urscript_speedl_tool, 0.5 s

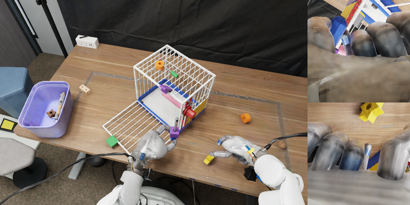R 250 777 341, -63 78 5, -60 -44 -67, 68, tips -54 -131 219, -59 -217 221, -19 -163 137, 1 -168 131, 22 -172 125. L 77 748 383, 86 42 29, -32 1 95, 21, tips -40 146 213, -42 191 217, -11 152 137, 10 155 132, 31 158 127. Camera 880, 0 80 60, 100 0 0

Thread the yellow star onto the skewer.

speedl(in_tool([0.045, -0.031, 0.037, -0.01, -0.09, 0.19]), a=5) # right
rq_move(65) # right
set_thumb([0.000, 0.000, 0.000]) # right
set_index([0.000, 0.000, 0.000]) # right
set_middle([0.000, 0.000, 0.000]) # right
set_ring([0.000, 0.000, 0.000]) # right
set_little([0.000, 0.000, 0.000]) # right
speedl(in_tool([0.000, 0.000, 0.000, 0.00, 0.00, 0.00]), a=5) # left
rq_move(248) # left
set_thumb([0.000, 0.000, 0.000]) # left
set_index([0.000, 0.000, 0.000]) # left
set_middle([0.000, 0.000, 0.000]) # left
set_ring([0.000, 0.000, 0.000]) # left
set_little([0.000, 0.000, 0.000]) # left
